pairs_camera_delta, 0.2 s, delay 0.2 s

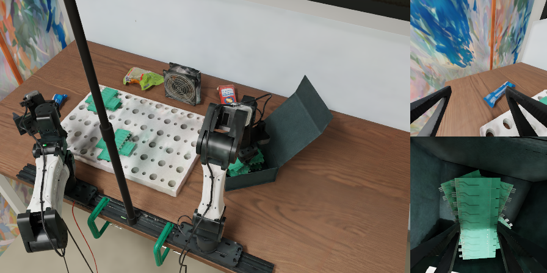R 128 66 1266, 11 55 83, 46 71 -53, 59. L -580 -90 1204, -71 -48 51, 70 -48 52, 91. Camera 1050, 1 -67 -75

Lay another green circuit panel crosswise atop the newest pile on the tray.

R: position x=-19 y=-43 z=-44 rotation rx=-0.4 ry=-1.1 rz=-1.6 grip=-11 | L: position x=+0 y=+0 z=+0 rotation rx=+0.1 ry=+0.0 rz=+0.0 grip=+1
